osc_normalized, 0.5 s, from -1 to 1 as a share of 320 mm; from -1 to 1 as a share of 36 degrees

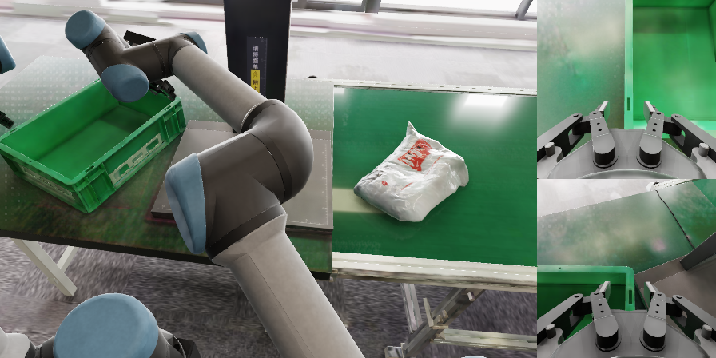R 638 428 162, 53 -19 -83, -33 -94 0, 50. L 454 786 160, 36 -12 -93, -33 -94 0, 51. Camera -126 18 702, 67 10 -73, 16 -99 2

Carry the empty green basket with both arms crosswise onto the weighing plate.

[0.017, -0.019, -0.156, 0.000, -0.004, 0.002, -0.13, 0.000, -0.008, -0.155, 0.000, 0.000, 0.000, -0.14]
